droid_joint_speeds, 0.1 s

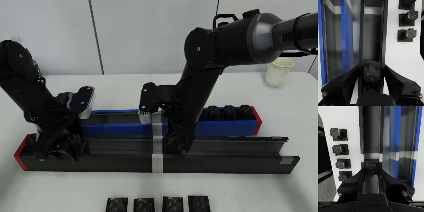R joints 35 115 -81 12 55 -61, 314 -36 76, 0 22 -98, 100 -2 -1, 32. L joints -11 106 -63 -21 50 94, 320 181 54, -2 -29 -96, -100 2 1, 62. Camera 8 -5 435, 76 -1 -65, -1 -100 0

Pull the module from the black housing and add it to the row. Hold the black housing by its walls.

[-0.56, -0.35, 0.53, 0.08, -0.07, -0.63, 0.79, 0.00, 0.00, 0.00, 0.00, 0.00, 0.00, 0.49]
